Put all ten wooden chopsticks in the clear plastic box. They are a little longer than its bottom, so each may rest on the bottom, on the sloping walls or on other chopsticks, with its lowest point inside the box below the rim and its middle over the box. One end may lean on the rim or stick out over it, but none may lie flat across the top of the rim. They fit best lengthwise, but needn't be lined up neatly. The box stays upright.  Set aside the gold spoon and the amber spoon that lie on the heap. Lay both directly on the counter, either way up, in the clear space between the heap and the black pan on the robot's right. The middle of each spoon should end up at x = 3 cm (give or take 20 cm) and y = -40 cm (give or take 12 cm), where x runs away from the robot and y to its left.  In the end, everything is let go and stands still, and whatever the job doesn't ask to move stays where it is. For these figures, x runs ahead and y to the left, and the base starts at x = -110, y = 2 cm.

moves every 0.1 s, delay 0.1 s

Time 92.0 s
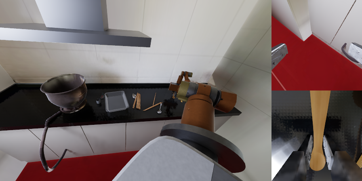C537 R624673459501600500595500470022e614614376 L308698258446565554569497572084e406656158 E453538

R500501500500500500507
hold
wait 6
R499488500
R498475500
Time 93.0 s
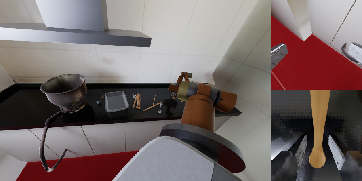C537 R623672458501600500595499470030e614614376 L308698258446565554569497572084e406656158 E453538

R483468495
R468466491
R454482487
R445495485
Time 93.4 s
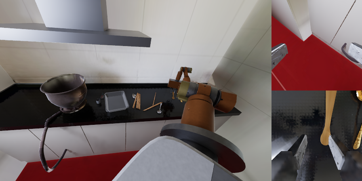C537 R612659456501600501595499470030e611616376 L308698258446565554569497572084e406656158 E453538

R442500484
R442501485
R441502484
R442502484
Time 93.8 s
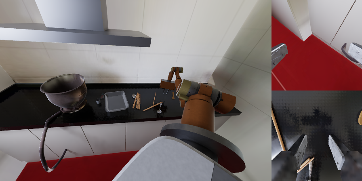C537 R586659449501600500595499470030e600625375 L308698258446565554569497572084e406656158 E453538

R445506485
R449511486
R461512490
R474510493
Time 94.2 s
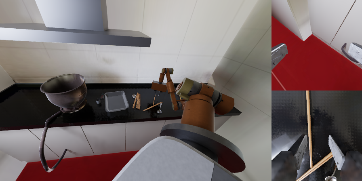C537 R565663443501600500596499471030e589631374 L308698258446565554569497573084e406656158 E453538

R487505496
R497501499
hold
hold
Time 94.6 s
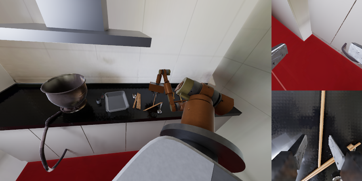C537 R562664442501600500596499471030e586633372 L308698258446565554569497572084e406656158 E453538

R503509500499501500500
R506517501499503500500
R505518501
R503517500
R501515499
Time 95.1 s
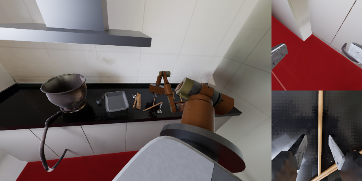C537 R564671443501600500595499468030e586634371 L308698258446565554569497572084e406656158 E453538

R500513499
R500507500500500500495
R500502500500500500495
R500500500500500500494
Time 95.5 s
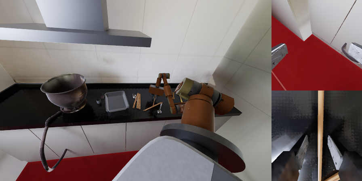C537 R564674443500600500595500467026e586635369 L308698258446565554569497572084e406656158 E453538

R501500500500500500494
R501500499500500500494
R500500500500500500494
R500501500500500500494
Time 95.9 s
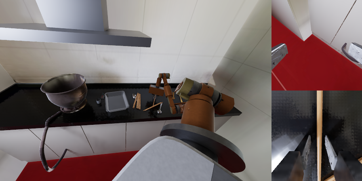C537 R564674443501600500595499467017e586635369 L308698258446565554569497572084e406656158 E453538

R500500500500500500494
R500500500500500500494
R500500500500500500495
R500500500500500500495
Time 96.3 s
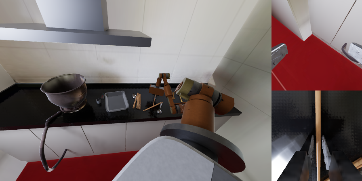C537 R564674443501600500594499467008e586635369 L308698258446565554569497572084e406656158 E453538

R500500500500500500495
R500500500500500500495
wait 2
R500500500500500500507
hold
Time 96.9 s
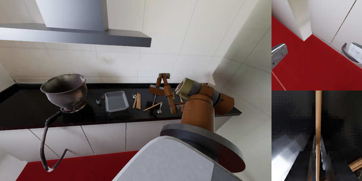C537 R564674443501600500594499467005e586635369 L308698258446565554569497572084e406656158 E453538

hold
hold
R500489500
R500478500
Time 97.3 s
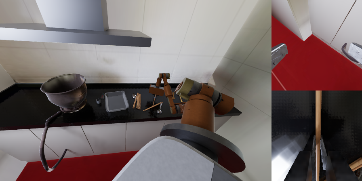C537 R564673442501600499595499467005e586635370 L308698258446565554569497572084e406656158 E453538

R500472500
R500468501
R500481501
R500496501
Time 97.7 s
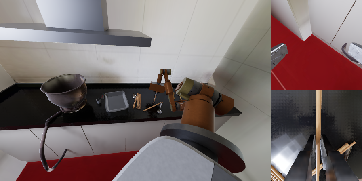C537 R564661443501600500595499467005e586632374 L308698258446565554569497572084e406656158 E453538

hold
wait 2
R491495497
R481489495
R469487493
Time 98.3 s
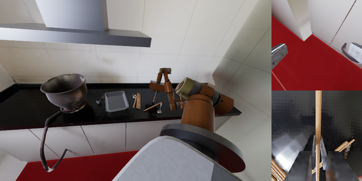C537 R561659442501600500594499467005e583632375 L308698258447565554569497572084e406656158 E453538

R460487491
R452493489
R448498489500498500500
R447499488
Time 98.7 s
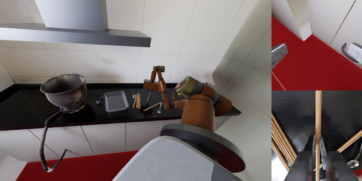C537 R541656438501600500595499468005e571633377 L308698258446565554569497573084e406656158 E453538

R447499488500498501500
R448500488
R448500488500498500500
R447500488
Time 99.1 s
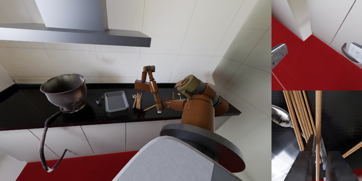C537 R519656433500600500596500471005e555634376 L308698258446565554569497572084e406656158 E453538

R447500488500498500500
R447500488
R447500488
R447500487500498500500
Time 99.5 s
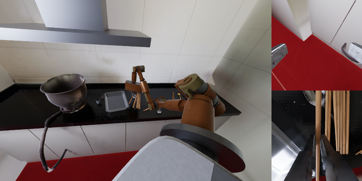C537 R496656427501600500596499472005e538632374 L308698258446565554569497573084e406656158 E453538

R448500487
R447500487500498501500
R447500488
R453500489500498500500
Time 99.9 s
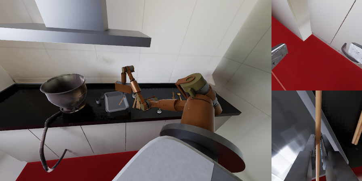C537 R474657422500600500597500474005e523629371 L308698258446565554569497572084e406656158 E453538

R458500489
R469499492
R478499494
R489500497
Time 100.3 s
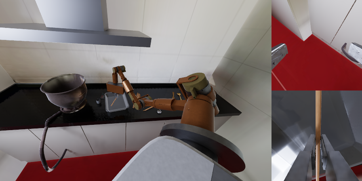C537 R459657419500600500597500476005e514625369 L308698258446565554569497573084e406656158 E453538

R497501500
hold
hold
hold
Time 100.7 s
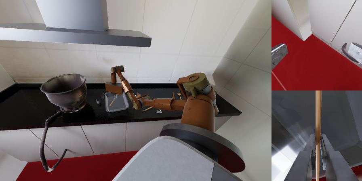C537 R459657419500600500597500476005e513625368 L308698258446565554569497573084e406656158 E453538

hold
R500511499
R499522500
R500527500
R500526499
R500522499
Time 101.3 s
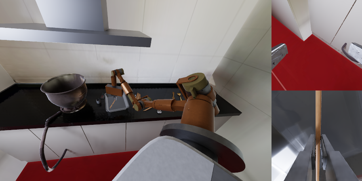C537 R458666419500600501597500476005e514627366 L308698258446565554569497573084e406656158 E453538

R500518500
R500510500500499500522
R501503499500499500522
R500501499500500500507
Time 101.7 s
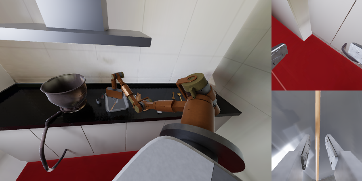C537 R459671419501600500597499476027e515629365 L308698258446565554569497573084e406656158 E453538

R500500500
hold
hold
R500488500
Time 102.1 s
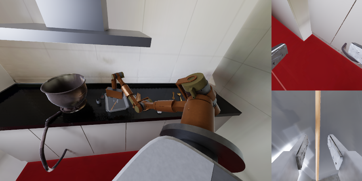C537 R459671419501600500597499476027e515629365 L308698258446565554569497573084e406656158 E453538

R500474500
R512464500
R525458499
R538474498500509500500
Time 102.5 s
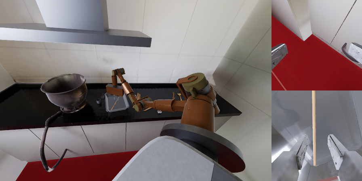C537 R463657418500600500597500476027e517629367 L308698258446565554569497573084e406656158 E453538

R548492498500519500500
R556500497500518500500
R561502496500516499500
R561502496500516499500
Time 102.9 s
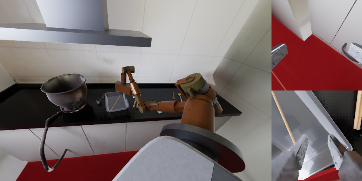C537 R486654417500600500588500452027e528634366 L308698258446565554569497572084e406656158 E453538

R561501496500516500500
R561501496500516500500
R561502496500515500500
R561501496500515500506
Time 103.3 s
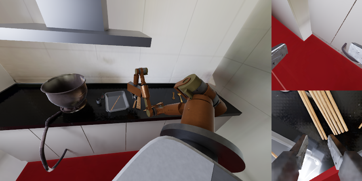C537 R512655415500600500574500433027e541640364 L308698258446565554569497572084e406656158 E453538

R535501497500509499506
R509501499
hold
hold
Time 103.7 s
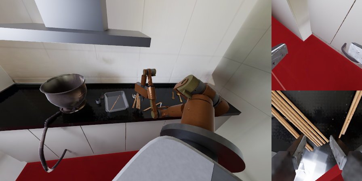C537 R522654414501600500568500427032e550643362 L308698258446565554569497573084e406656158 E453538

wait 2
R513504499499502500500
R526508498500505500500
R538512497500507500500
R545514497500508500500
R547515497500508500500
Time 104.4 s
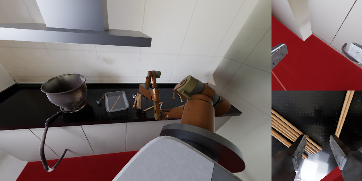C537 R536659413500600500561500420032e557645358 L308698258446565554569497572084e406656158 E453538

R546515496499507500500
R537512497499506500500
R527509498500505500500
R514505498
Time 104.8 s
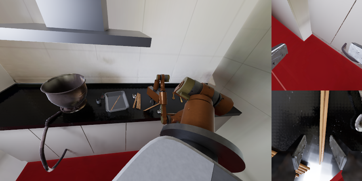C537 R552664412500600499553499415032e567647353 L308698258446565554569497572084e406656158 E453538

R504501499
hold
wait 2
R503508501
R506516503500499500500
